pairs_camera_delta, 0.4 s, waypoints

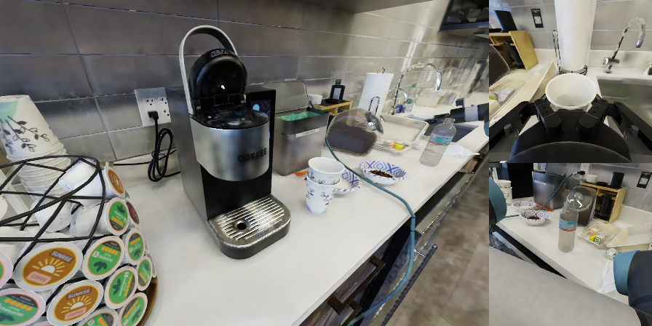R 965 -225 1054, -61 4 79, 75 -31 59, 79. Camera 397, 0 -88 -47

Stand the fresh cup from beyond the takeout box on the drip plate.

position x=+11 y=-30 z=-59 rotation rx=+0.2 ry=+13.9 rz=+7.4 grip=+1
